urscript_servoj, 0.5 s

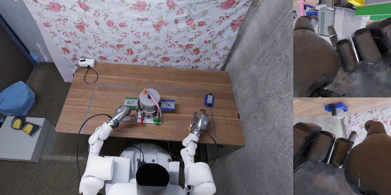R joints -82 -6 3 -109 -49 -20 -31, 503 -379 91, 79 -4 -61, -28 86 -43, 25, tips -58 -146 228, -56 -179 230, -21 -142 134, -1 -145 130, 17 -145 120. L joints 76 15 -8 -101 38 -45 -8, 431 94 139, 24 -68 -69, 93 -4 37, 24, tips -76 150 215, -75 183 215, -35 150 115, -15 151 116, 7 157 113. Camera -93 26 1264, 51 0 -86, 5 -100 2
servoj([-1.4238, -0.1003, 0.0513, -1.9040, -0.8636, -0.3480, -0.5433]) # right
rq_move(187) # right
set_thumb([-0.058, -0.146, 0.228]) # right
set_index([-0.056, -0.179, 0.230]) # right
set_middle([-0.021, -0.142, 0.134]) # right
set_ring([-0.001, -0.145, 0.130]) # right
set_little([0.017, -0.145, 0.120]) # right
servoj([1.3200, 0.2704, -0.1405, -1.7713, 0.6636, -0.7806, -0.1452]) # left
rq_move(190) # left
set_thumb([-0.076, 0.150, 0.215]) # left
set_index([-0.075, 0.183, 0.215]) # left
set_middle([-0.035, 0.150, 0.115]) # left
set_ring([-0.015, 0.151, 0.116]) # left
set_little([0.007, 0.157, 0.113]) # left

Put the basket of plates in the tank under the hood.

servoj([-1.2620, 0.0043, 0.0787, -1.8983, -0.8644, -0.5876, -0.4588]) # right
rq_move(178) # right
set_thumb([-0.057, -0.146, 0.228]) # right
set_index([-0.055, -0.178, 0.230]) # right
rq_move(183) # left
set_index([-0.074, 0.183, 0.215]) # left
